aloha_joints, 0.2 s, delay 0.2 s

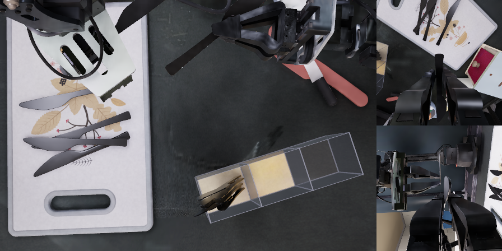R joints -1 -8 61 7 -52 87, 30 -50 221, 13 99 0, -1 0 -100, 3. L joints 0 2 -1 2 90 -36, -2 106 233, 1 0 -100, 78 62 1, 10. Camera -116 -2 709, 7 -2 -100, 0 -100 2
[-0.001, 0.030, -0.019, 0.039, 1.563, -0.635, 0.16, -0.026, -0.147, 1.061, 0.121, -0.907, 1.523, 0.04]

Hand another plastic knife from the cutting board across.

[-0.002, 0.087, -0.093, 0.040, 1.576, -0.633, 0.04, -0.026, -0.147, 1.061, 0.121, -0.907, 1.523, 0.47]
